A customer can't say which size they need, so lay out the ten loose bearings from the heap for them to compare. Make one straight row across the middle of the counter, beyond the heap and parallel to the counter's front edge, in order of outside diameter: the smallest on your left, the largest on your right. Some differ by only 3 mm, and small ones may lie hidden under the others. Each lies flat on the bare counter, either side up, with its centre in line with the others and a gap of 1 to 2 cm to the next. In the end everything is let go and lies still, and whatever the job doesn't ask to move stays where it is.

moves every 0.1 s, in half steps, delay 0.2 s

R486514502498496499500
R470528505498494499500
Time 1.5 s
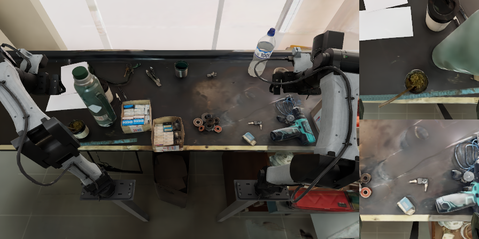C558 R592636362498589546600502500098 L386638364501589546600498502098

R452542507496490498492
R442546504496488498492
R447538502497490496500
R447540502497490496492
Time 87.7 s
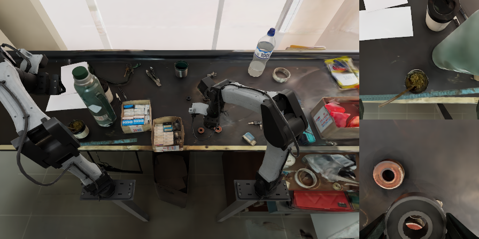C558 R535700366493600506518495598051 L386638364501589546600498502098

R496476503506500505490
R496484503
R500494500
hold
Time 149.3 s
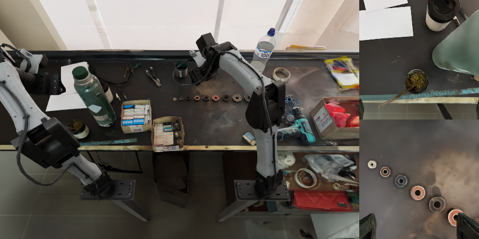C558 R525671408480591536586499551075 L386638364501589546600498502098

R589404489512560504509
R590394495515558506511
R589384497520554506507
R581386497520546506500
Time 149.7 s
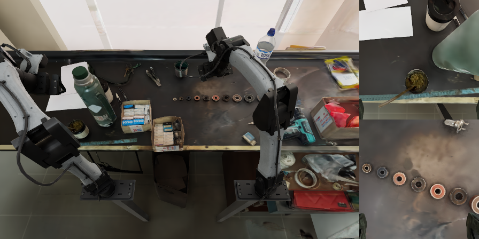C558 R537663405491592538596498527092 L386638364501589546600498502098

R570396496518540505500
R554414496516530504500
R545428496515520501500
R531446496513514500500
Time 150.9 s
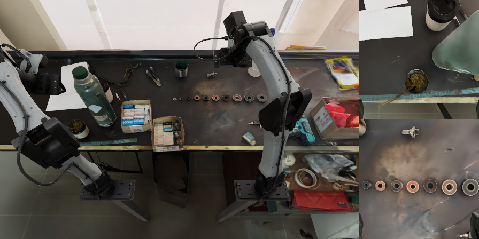C558 R551647404500589545600499501097 L386638364501589546600498502098

hold
R498504504
R498504504
R496504503
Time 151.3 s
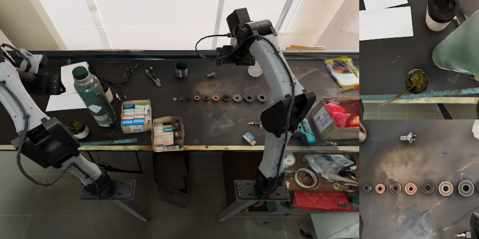C558 R553644404501588548600499499097 L386638364501589546600498502098

R497504501
R497504501
R499504502
R499504502
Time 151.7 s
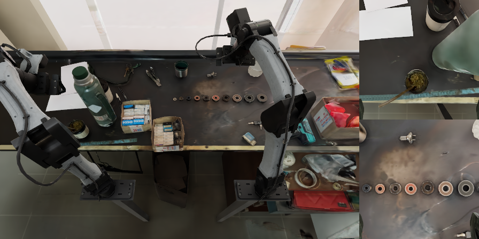C558 R553644404501588548600499499097 L386638364501589546600498502098

R497504501
R497504501
R497504501
R497504501
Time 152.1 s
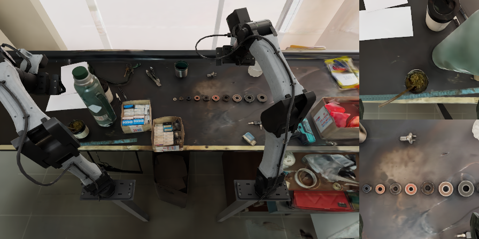C558 R553644404501588548600499499097 L386638364501589546600498502098

R499504502
R499504502
R499504502
R499504502
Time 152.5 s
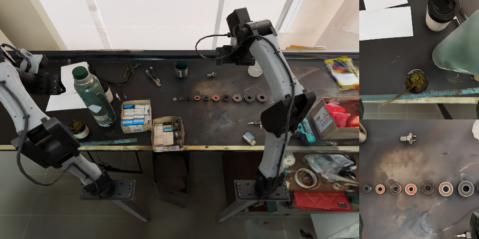C558 R553644404501588548600499499097 L386638364501589546600498502098

R500504500
R499504502
R498504499
R500504500
done
